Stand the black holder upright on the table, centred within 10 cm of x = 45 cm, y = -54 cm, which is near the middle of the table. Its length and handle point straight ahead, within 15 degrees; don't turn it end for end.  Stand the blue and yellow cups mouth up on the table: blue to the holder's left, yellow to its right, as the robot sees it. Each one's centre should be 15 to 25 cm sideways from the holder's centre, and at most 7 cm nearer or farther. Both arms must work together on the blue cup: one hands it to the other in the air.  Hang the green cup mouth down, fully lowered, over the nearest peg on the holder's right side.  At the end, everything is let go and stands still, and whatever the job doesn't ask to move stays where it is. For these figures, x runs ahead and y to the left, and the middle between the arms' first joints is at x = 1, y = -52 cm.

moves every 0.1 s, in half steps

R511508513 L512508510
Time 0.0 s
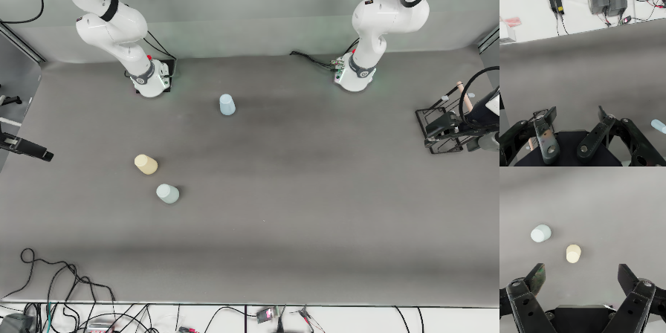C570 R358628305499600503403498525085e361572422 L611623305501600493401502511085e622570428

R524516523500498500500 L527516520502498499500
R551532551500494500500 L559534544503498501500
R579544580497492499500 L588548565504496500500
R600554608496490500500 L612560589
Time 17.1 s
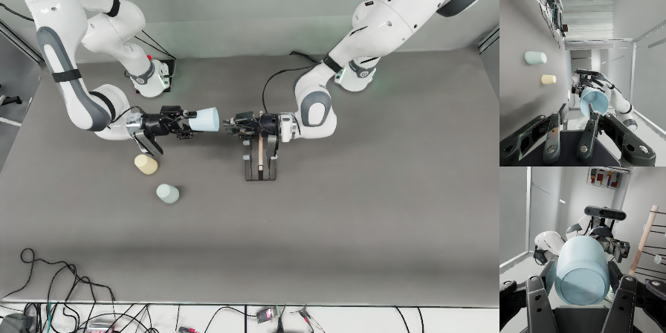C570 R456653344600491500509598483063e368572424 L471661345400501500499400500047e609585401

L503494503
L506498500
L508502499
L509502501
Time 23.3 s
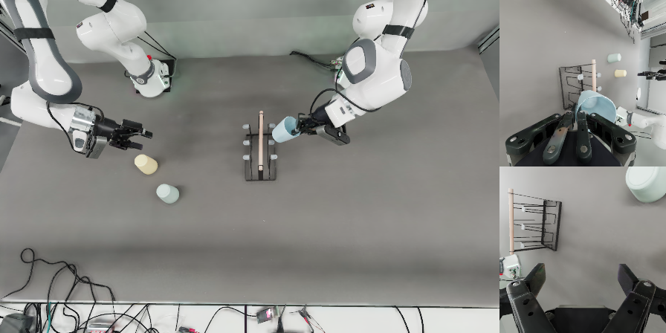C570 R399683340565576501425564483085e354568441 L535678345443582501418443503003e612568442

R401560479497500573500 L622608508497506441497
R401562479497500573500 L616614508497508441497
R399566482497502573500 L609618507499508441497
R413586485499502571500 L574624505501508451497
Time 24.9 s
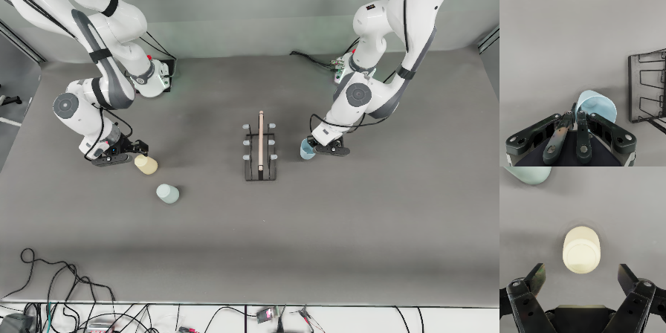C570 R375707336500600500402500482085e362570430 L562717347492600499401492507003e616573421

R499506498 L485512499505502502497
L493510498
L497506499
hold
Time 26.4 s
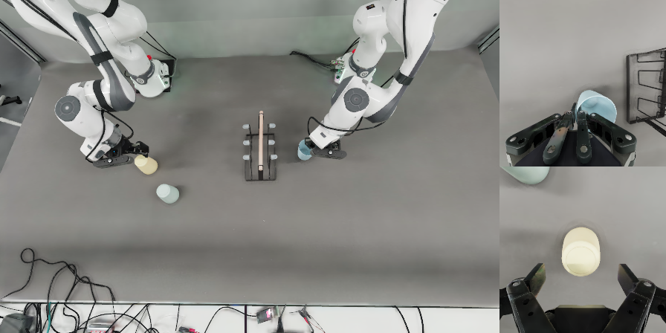C570 R375708336499600501402499482085e362570429 L561718346491600501401491508003e616574418

R501496502 L503498503
L501502504
L501504504
L500504504
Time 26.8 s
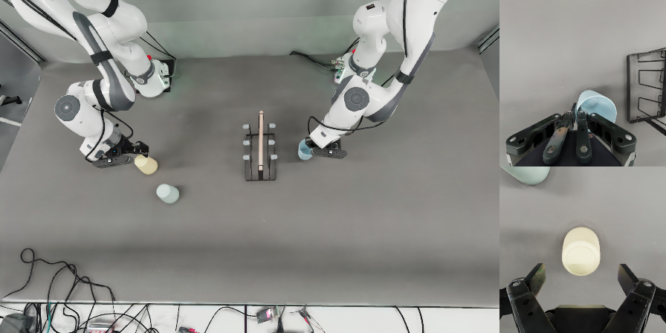C570 R375708336499600501402500482085e362570429 L561718346492600501401492508003e616574418

hold
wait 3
R501514502 L497508499
R501526502 L497516499
R502546499 L497522497
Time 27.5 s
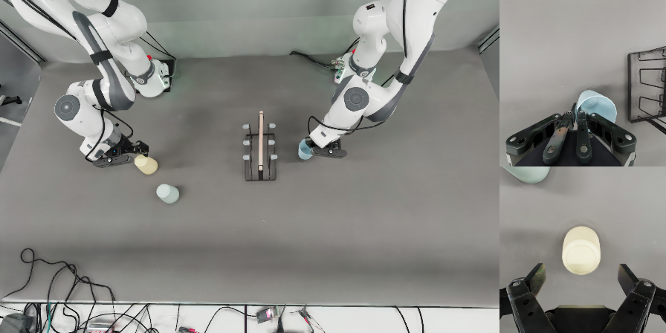C570 R375708337499600501402500482085e362570429 L561718347492600501401492508003e616574418

R503564497 L497528497
R503578490 L496524495
R506588487 L493522494
R507586485 L492520495501498504540
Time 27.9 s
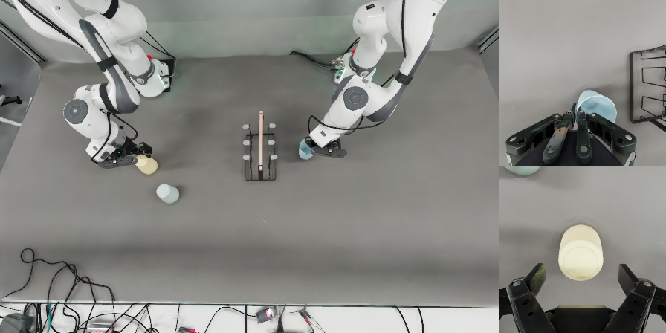C570 R375715338498600501402498482085e364572425 L562719347493600500401493509003e616574418

R507578485 L491520493501498504540
R507558485 L491520493501498504540
R505540483 L491520493501498504532
R504526482496502495500 L493500494501498504519
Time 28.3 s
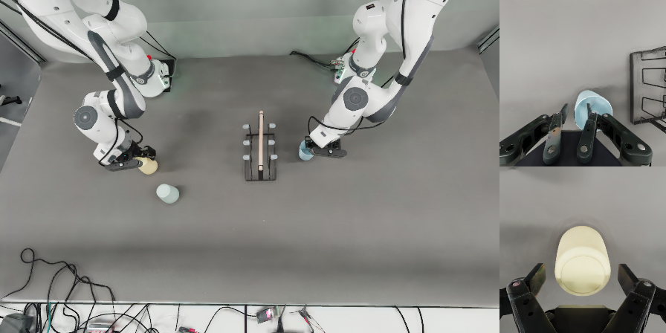C570 R375722338497600502402498482085e366573420 L562720347492600500401492508043e616574418

R504518482496502495500 L496478495501500504506
R504518482496500495460 L496436495
R503518484498500494460 L498396494502500506500
R501518487499500496460 L477378500502500516500
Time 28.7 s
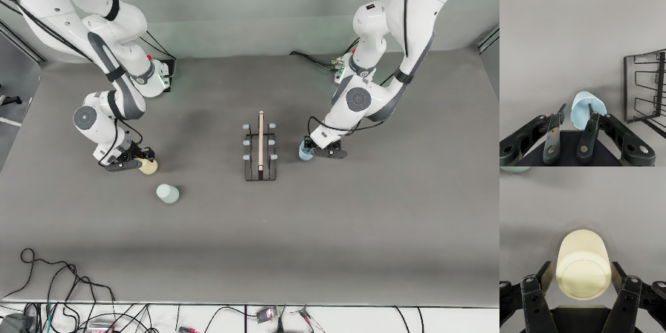C570 R376722337499600501402499483066e366574419 L559715345488599501401488507047e616573420

R500516489499500498460 L459372505501500525500
R501512491500500500460 L423380511500500540500
R499512492500500500460 L395392515500500553500
R499492492500500500460 L375400514502500563500
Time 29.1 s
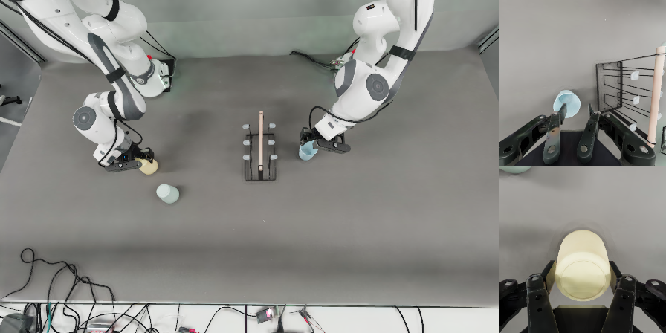C570 R376722337499600501401500483062e366574419 L547699345467594500406467504047e613570431

R499472492 L361404511502502568500
R512432493500500494490 L354404509502502570500
R523394500500500487490 L347400508501502572500
R561376514501500468490 L344398505502502574500
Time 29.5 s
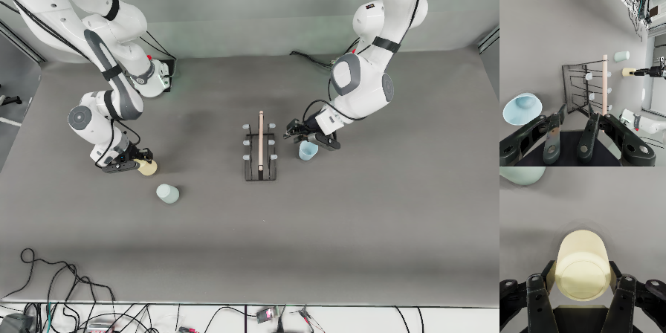C570 R378717334502600500401502483062e365573422 L527687347437578501422437502047e612570432

R594370525500500449490 L341398501501500577500
R624380535502498435490 L339400498501500577500
R636396539501496429490 L337402492501500578500
R645410540501496427490 L336402490499500579500
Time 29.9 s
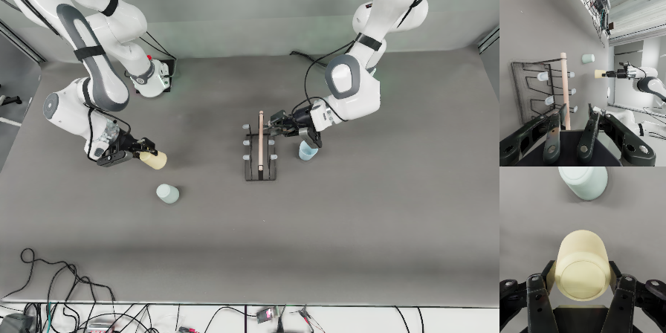C570 R395701336535594500407534484062e362570432 L506674348414551501449414501047e612571428

R647416539501496427490 L335402486500498581500
R646418538501496427490 L340414482499496577500
R645416536500498425490 L343426479500496575500
R642412533500498425490 L369444476500496562500
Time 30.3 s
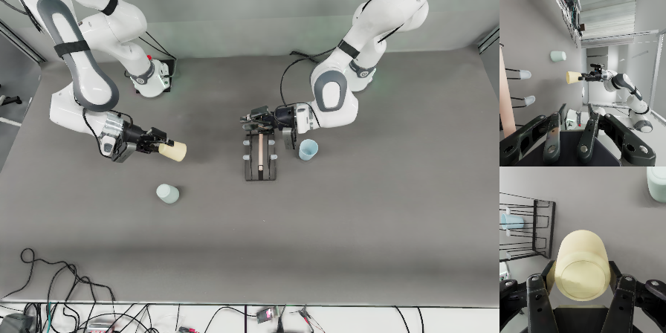C570 R418690340568574500427567483062e362569434 L485665350402519502481402499047e611576414

R641410529499498423490 L394458473500494551500
R639412530500498425490 L431464468498492535500
R636420528500498425490 L459462470496492525500
R631432526501498429490 L477458472495492517500
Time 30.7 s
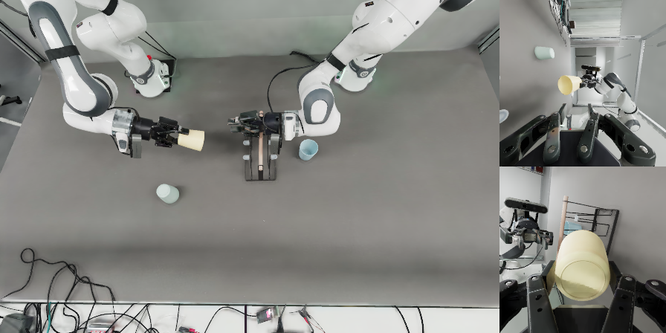C570 R440676343591541499460590482062e363570432 L475666349400506502494400497047e610583403

R626442524502498431490 L485454478495492515500
R601458520503496445490 L487454481494494513500
R578470516502496459490 L488456485494494513500
R550482507502498476490 L491464488495494510500
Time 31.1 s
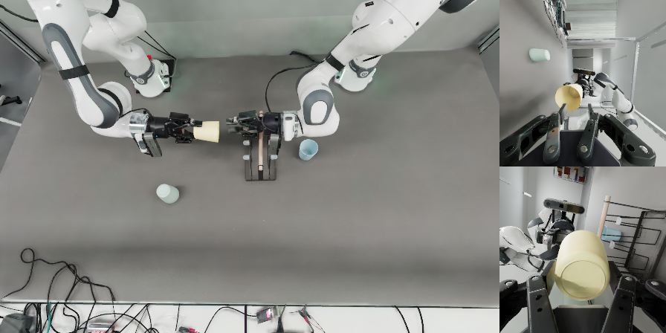C570 R455670346599514500486597483062e368572425 L474663347400502500498400498047e610584402

R529484502501498487490 L497476491496496506500
R515486501502498493490 L500488496
R509486501 L505494496
R510488503 L506498498
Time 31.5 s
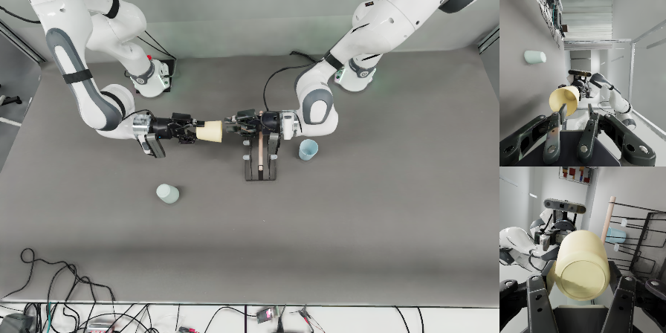C570 R457669346599512500489598483062e369572423 L473661346400500499500400500047e610583402

R508488504 L506500500
R508492504 L505500502
R505496502 L503502503
L502502506
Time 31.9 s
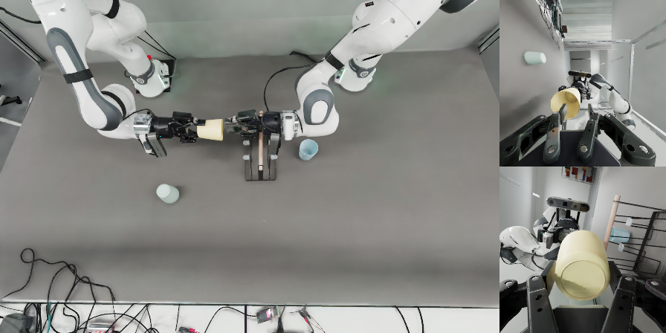C570 R458668347599510501490598483062e369572423 L473660346400500499500400500047e610583402

L502502506
L502502506
L503502503
hold
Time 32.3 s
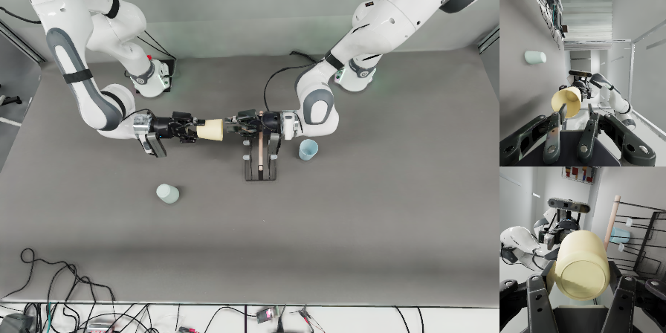C570 R458668346600510501490598483062e369572423 L473661346400500499500400500047e610583402

hold
hold
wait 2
L485498501
L470498500
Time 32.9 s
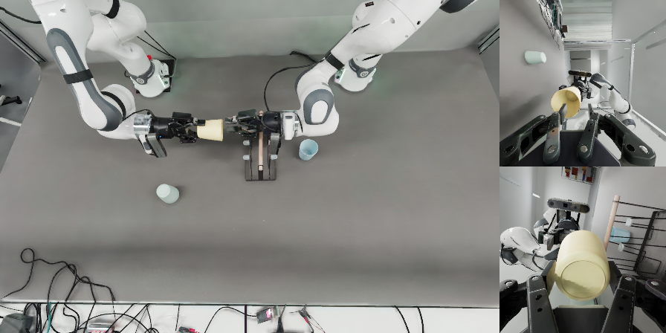C570 R458668346600510501490598483062e369572423 L473660346400500499500400500047e610583403

L450498497
L433498493
L425502487
L422508484
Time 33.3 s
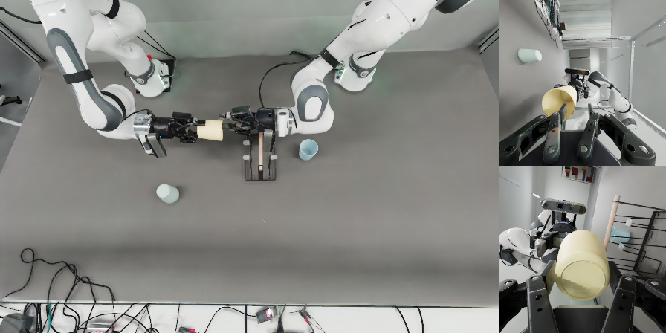C570 R458668346600510501490598483062e369572423 L468657348400500500500400501047e608584403

L439516480
L457522475
L471526474504496500500
L478526476504496499500
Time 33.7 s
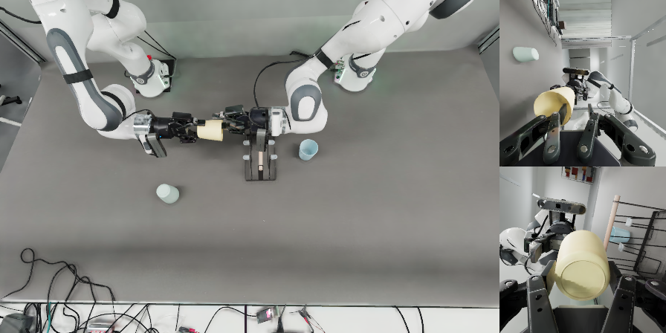C570 R458668346600510501490598483062e369572423 L464657348400500500500400501047e606585401

L479524478504496499460
L480522480504496499460
L481518484502498499460
L485514488502498499469
